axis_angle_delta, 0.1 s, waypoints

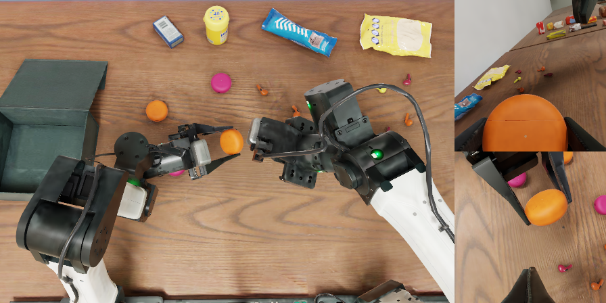R 268 -49 212, 27 54 -80, 96 -23 17, 0. L 311 19 153, 26 -97 1, -92 -25 -30, 49. Camera 31 31 906, 33 -1 -94, -1 -100 1

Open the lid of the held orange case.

right position: 0.8 3.3 1.6; rotation: -0.03 -0.29 0.96 15.9
left position: -1.1 0.0 -0.6; rotation: 0.03 0.90 -0.44 3.2; gripper: 3.8
